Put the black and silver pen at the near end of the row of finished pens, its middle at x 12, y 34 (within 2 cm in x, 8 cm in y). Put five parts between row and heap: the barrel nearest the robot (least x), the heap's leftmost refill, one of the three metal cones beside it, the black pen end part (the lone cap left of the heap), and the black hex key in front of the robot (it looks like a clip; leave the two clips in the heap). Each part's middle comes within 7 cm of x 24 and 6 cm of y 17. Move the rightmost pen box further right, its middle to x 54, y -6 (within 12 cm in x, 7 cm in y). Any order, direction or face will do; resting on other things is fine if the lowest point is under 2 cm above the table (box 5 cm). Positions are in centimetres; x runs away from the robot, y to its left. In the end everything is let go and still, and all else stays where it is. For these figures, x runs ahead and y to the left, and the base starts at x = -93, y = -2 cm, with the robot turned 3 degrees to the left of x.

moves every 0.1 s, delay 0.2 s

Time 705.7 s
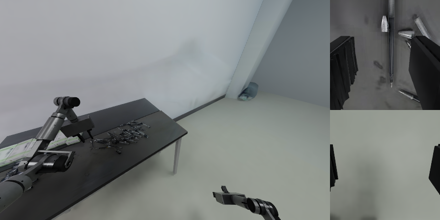C535 R595723304497594534600503499072e601629210 L361636360500600499579501562040e370594299 E500535

hold
hold
L504507493500499500477
L509515486500499500477
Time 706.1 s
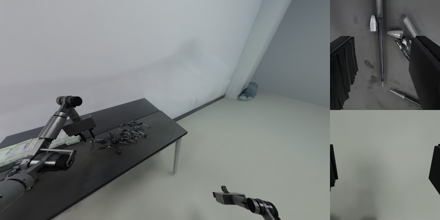C535 R594723304497594534600503499072e601629210 L362636361500600499578501562040e371594299 E500535

L510519485500500500494
L510520486
L505518492
L501516497
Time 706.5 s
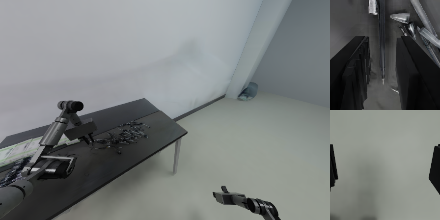C535 R594723304497594534600503499072e601629210 L365641356500600499578501563019e372599295 E500535

L500511498
L500506499
L500503500500500500487
L500501500500500500487
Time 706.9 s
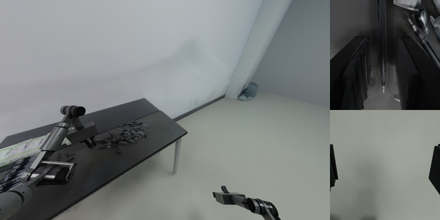C535 R594723304497594534600503499072e601629210 L366647355500600499578501563019e372603292 E500535

hold
hold
hold
hold
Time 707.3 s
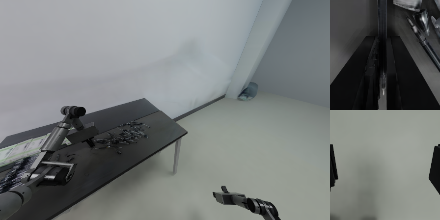C535 R594723304497594534600503499072e601629210 L366647355500600499578501563005e372603292 E500535

L500491500
L500483500
L500478501
L500476501
L500486501
L500497501
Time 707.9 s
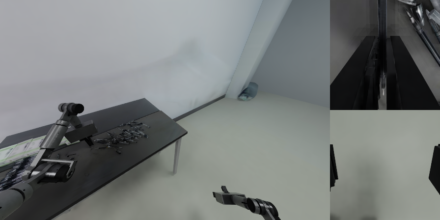C535 R594723304497594534600503499072e601629210 L366641354500600498578501563004e372601294 E500535

hold
hold
L493492492
L485485484500501500500
L471491471501503500500
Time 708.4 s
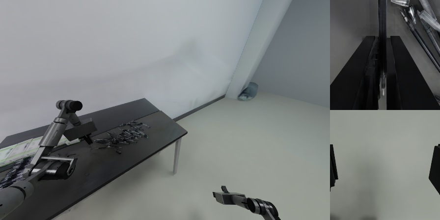C535 R595723304497594534600503499072e601629210 L366638354500600499578501563004e371600294 E500535

L461499461500504500500
L457504455499503500500
L458504452500503500500
L468511459500503500500
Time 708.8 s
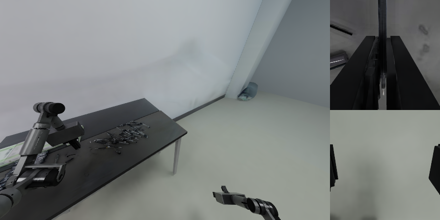C535 R594723304497594534600503499072e601629210 L353635340500600499581500559004e362603287 E500535

L477519468
L486524480
L493526491
L498518496
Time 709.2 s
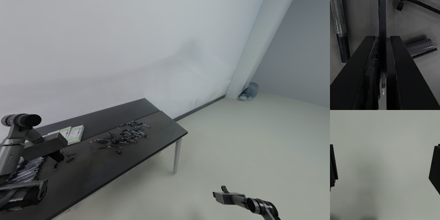C535 R594723304497594534600503499072e601629210 L340640325501600499582500557004e353609273 E500535

L500510498
L500505500500501500512
L500502499500501500512
hold
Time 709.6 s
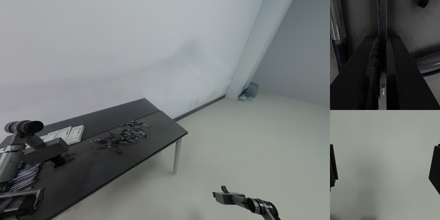C535 R594723304497594534600503499072e601629210 L339647324500600499583500556009e353612268 E500535

hold
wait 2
L500489500
L500478501
L505469512501499500524
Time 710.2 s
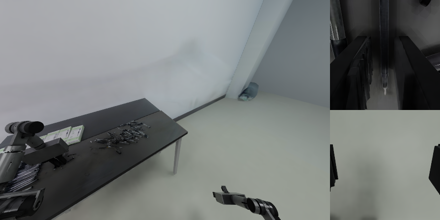C535 R594723304497594534600503499072e601629210 L339647323501600498583500556016e353612269 E500535

L509464521501498500524
L516479537500497500505
L522496549500496500500
L525501551500496500500
